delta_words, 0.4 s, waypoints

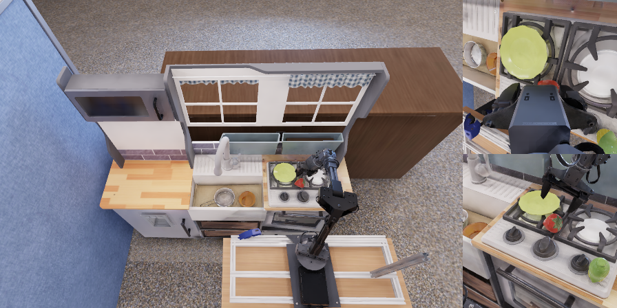R 266 973 517, -39 92 0, 91 39 16, 55. Camera 1057, -3 84 54, 100 3 0

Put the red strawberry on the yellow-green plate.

R left 4 down 3 near 17 tipaway 3 ccw 13 tipright 21 open 1
